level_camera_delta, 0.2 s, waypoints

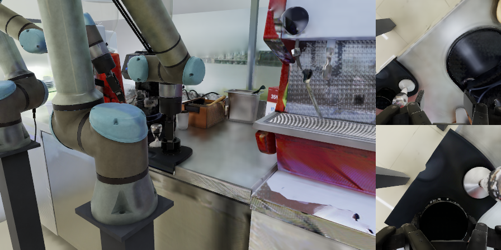R -59 332 888, -1 100 0, 1 0 100, 71. L -261 195 1048, 38 92 9, -23 0 97, 65. Camera 370, 0 28 96, 100 0 0

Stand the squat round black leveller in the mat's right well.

R500500500500500500517 L500500500500500500499
